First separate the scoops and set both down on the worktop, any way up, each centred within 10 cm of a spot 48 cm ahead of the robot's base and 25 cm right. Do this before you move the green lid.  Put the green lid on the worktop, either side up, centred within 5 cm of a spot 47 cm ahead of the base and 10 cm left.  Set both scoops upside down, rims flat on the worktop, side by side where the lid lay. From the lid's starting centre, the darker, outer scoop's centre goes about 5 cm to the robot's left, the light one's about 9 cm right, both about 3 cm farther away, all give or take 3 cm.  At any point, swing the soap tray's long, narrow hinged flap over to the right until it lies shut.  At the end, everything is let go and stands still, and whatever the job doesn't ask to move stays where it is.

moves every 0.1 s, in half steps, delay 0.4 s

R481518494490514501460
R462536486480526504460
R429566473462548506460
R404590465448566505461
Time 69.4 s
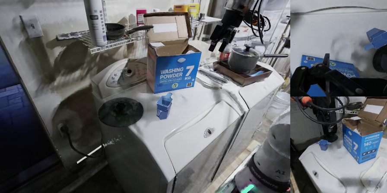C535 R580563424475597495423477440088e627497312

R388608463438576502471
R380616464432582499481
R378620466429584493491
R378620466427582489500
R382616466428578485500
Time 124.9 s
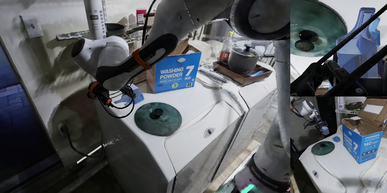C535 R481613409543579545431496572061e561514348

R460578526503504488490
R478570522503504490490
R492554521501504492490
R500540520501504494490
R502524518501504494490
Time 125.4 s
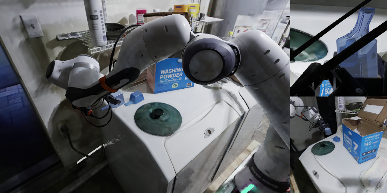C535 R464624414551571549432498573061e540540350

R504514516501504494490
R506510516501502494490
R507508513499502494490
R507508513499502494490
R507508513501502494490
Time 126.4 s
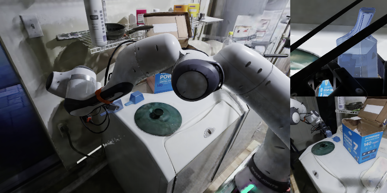C535 R462633416554569549433500574061e535551351

R500494498
R500496498
hold
hold
hold
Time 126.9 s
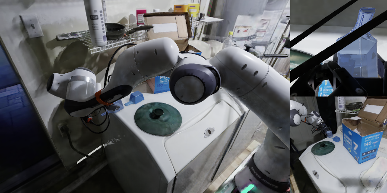C535 R462634417554568549433500574061e534554351

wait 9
R504500500
R504502500
R502502500498500500522
R502500498498500500522
R500500498498500500522
R500500498498500500516
R491474489500500500506
R482450482
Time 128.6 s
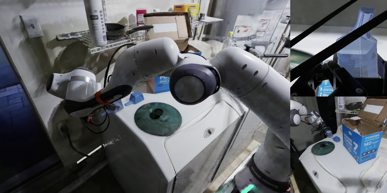C535 R462634416554568549433500574064e534553351

R485404489496498498460
R488368499494494497460
R511352531487490493460
R536352557483488490461
R567370572478482484472
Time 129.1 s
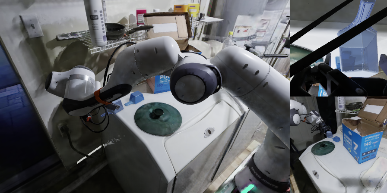C535 R461628415555568549433501574081e535551350

R594390577474478482481
R627422566470470477491
R650444553467462475500
R666468534465456475500
R681484516463452474500
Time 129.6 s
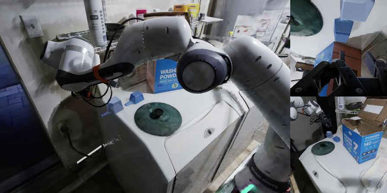C535 R468600425556567549427513567032e541539351

R695508497461448470500
R705532481461446468500
R710554473460446466500
R710562469462446466500
R705556476465444467500
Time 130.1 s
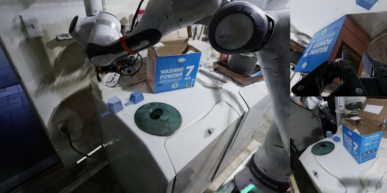C535 R490587438555568548418532547032e558519353

R690538487469444473500
R679524498472446477500
R670518507474446479500
R662520516476448478500
R657522524478448478500
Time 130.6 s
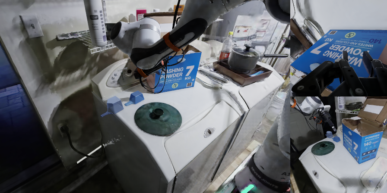C535 R527594437556568547419558511032e582501345

R650530535482452478500
R643534546484454480500
R633544563490460481500
R624550578494464480500
R614558591498468482500
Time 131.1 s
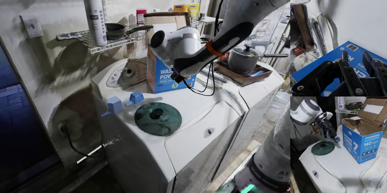C535 R562600440554568551433570477032e600495335

R607566602500470482500
R583582606501476486500
R563596606501484490500
R530596598502492496500
R505590592504496500500
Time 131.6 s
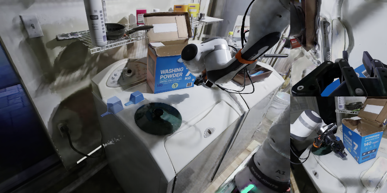C535 R591610450551563558451577459032e606494335

R490576581504496502500
R485562572506496503500
R484540560507498505500
R485522552507498505500
R484508546507498505500
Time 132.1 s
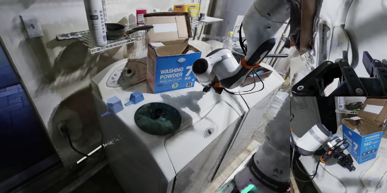C535 R605626459551561561460579453032e602498349

R484500542507498505500
R484498540505498506500
R486498540505498506500
R487500535504498504500
R492504525
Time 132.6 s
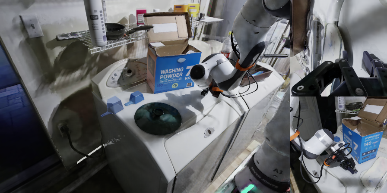C535 R605632462551561561461580454032e598501357

R495506513
R496504502
hold
R498496496
R498496496
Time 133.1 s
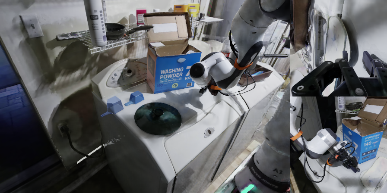C535 R603632468549560563460580455032e597502359

R498496496
R500496496
R502494496
R502494496
R502494496
R502500502
R505508508
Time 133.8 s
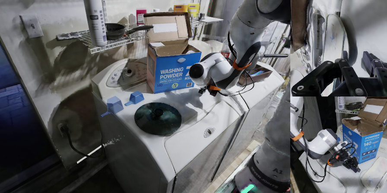C535 R603633468549560563460580455032e596503360

R507512509
R509514511
R511518513
R512520517
R514522521
R514522523
R519520526
R521518526
R523516528
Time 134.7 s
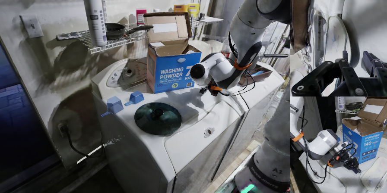C535 R605633469549560563460580455032e597503361

R525514530
R523512528
R521510526
R514508521
R510504515
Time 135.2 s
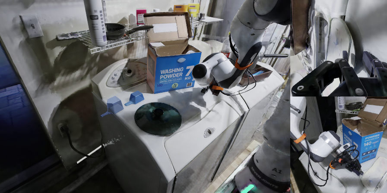C535 R608634471549560563460580455032e597504363

R507492513498500502500
R507478513499502506500
R514452517499504512500
R522424520500506518500
R535404529498510524500
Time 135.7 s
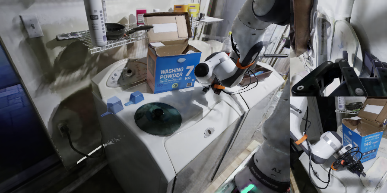C535 R611634474549560563459580456032e598505364

R546394536497514526500
R557400543493518527500
R561412546488520525500
R564434554484520522500
R564450560482520518500
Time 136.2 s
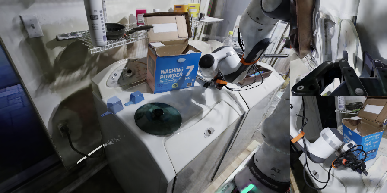C535 R612626476544566561449575457032e601502360

R567470568479518514500
R572488573479516508500
R574512577476514502500
R574530579474512499500
R570552577474510497500
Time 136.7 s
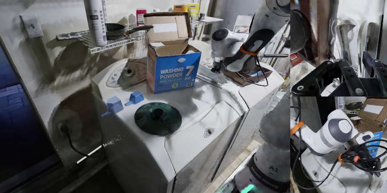C535 R624611483541576550431562461032e607500356

R566568576474510497500
R553586567478508498500
R542600558480508500500
R524600542482508500500
R509594527484508502500
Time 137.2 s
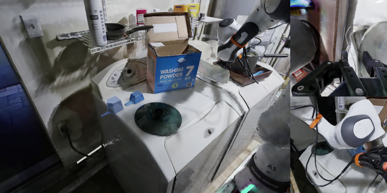C535 R638610494543583536426555461032e607505365

R498574518488504501500
R491556511490502501500
R491542507492502501500
R490534505494502501500
R492530503
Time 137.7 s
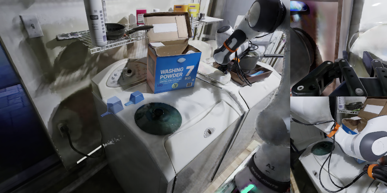C535 R646624500544586527424552461032e608514379

R492528503
R490526503
R490524505
R490524505
R490524505
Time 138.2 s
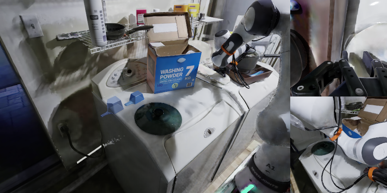C535 R645629500545586525424551460032e607517382

R490522505
R491520507
R491518507
R491518507
R491516507
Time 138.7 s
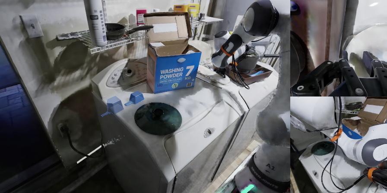C535 R645631500545586524424551460032e607518382

R492512505
R494506503
R498504498
R502504496
R501504494
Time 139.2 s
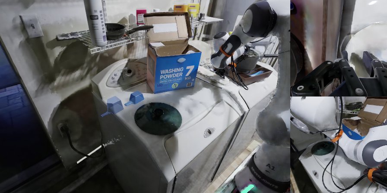C535 R644632501544586524423550460032e607519383

R501504494
R501504494
R501504494
R503504494
R503504494
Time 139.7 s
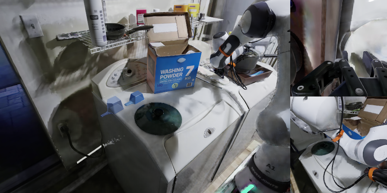C535 R644632502544587524423550460032e606520384

R495484490
R489464487
R476426480498500502500
R465388473498498504500
R458352464495498511540
R457332450491496515540
R460334442486496521540
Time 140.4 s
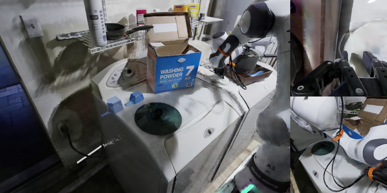C535 R643632501545587522423550460032e606519383

R466340437484496524540
R472364444486496521535
R479382456490494519525
R491420473495494513516
R501450486499494508506
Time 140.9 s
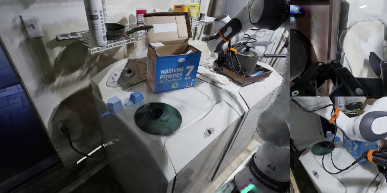C535 R635608494538592515418540459063e606510373

R505470493
R506480497
R506480499
R506478499
R508478499
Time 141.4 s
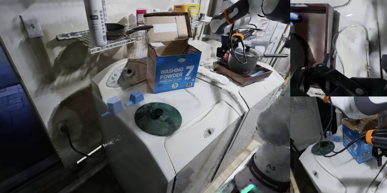C535 R632596489530595510415531457088e607505366

R506480499
R504486500
R500494500
hold
R500506498
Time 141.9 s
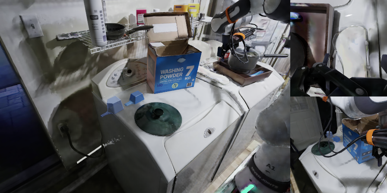C535 R633595489529595510416531455087e608505365

R500506498
R502506498
R502506498
R502504500
hold
hold
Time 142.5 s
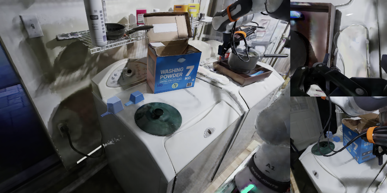C535 R633593489529595511416531455087e608504364

hold
hold
hold
hold
hold
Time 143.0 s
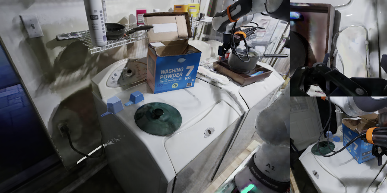C535 R633594488529595511416530455087e608504364

hold
hold
hold
hold
hold
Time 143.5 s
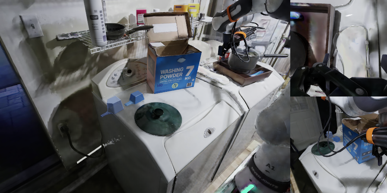C535 R633594488529595511416531455087e608504364

hold
hold
hold
hold
hold
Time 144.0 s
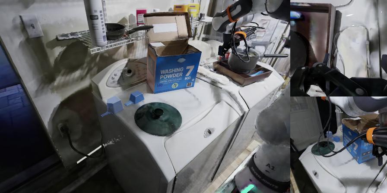C535 R633593488529595511416531455087e608504364

done
